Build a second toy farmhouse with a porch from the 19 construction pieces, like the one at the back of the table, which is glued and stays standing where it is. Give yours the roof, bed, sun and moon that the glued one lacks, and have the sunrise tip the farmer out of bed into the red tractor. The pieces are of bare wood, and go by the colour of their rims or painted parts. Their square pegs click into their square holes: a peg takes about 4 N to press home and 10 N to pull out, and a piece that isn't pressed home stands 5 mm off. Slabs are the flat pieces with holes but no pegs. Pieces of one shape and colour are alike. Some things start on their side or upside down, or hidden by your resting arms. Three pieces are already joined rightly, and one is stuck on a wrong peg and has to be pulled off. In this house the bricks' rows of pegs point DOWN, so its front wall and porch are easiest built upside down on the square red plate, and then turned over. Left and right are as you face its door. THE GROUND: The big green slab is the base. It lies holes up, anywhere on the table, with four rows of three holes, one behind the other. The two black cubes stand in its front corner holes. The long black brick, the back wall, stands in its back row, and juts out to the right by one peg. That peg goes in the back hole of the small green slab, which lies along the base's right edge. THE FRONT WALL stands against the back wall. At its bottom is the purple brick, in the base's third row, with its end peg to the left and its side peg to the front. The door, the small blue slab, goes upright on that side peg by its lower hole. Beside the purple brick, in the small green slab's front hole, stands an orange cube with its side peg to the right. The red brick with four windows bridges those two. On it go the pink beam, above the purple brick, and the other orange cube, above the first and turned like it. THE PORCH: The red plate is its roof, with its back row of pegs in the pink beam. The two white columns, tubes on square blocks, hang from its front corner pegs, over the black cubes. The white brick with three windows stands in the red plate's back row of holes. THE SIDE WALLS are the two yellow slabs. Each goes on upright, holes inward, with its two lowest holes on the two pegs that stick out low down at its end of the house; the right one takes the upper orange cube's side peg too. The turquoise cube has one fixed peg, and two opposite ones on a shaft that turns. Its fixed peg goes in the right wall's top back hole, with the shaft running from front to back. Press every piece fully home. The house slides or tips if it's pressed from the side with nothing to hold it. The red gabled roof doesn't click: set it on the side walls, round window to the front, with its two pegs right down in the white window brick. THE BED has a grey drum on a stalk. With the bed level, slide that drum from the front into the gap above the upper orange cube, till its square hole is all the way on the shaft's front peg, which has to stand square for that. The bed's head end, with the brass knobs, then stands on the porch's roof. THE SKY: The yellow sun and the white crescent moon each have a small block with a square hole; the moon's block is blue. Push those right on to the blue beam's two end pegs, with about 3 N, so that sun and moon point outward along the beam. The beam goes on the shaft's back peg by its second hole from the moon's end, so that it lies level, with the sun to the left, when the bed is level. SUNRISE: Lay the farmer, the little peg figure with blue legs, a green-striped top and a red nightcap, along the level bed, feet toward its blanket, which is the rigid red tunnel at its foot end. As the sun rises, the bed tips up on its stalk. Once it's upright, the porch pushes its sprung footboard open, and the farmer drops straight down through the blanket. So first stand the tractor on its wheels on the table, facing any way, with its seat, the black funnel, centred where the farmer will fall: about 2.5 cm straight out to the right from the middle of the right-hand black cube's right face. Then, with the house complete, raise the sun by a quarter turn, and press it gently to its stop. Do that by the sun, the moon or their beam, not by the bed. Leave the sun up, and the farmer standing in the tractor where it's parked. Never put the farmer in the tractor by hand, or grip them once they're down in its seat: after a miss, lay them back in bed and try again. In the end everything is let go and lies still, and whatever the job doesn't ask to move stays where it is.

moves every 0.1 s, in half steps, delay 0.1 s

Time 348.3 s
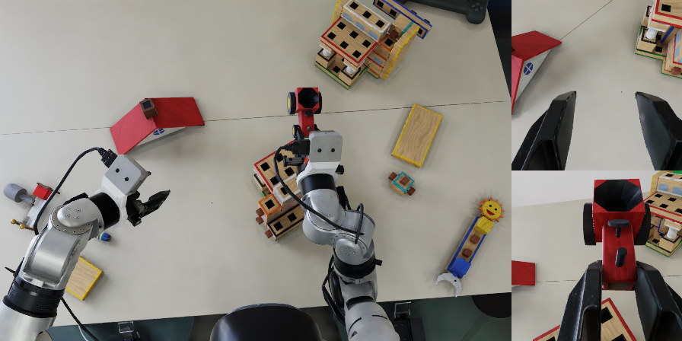C572 R523690332491529595599509507022e544705267 L461694309554563556574497433044e425667241

R474492500 L473502506504494500500
R474490502 L471504506502494500500
R476490502 L475500506504494500500
R482488501 L478500504502494502500
R486490501 L484498503
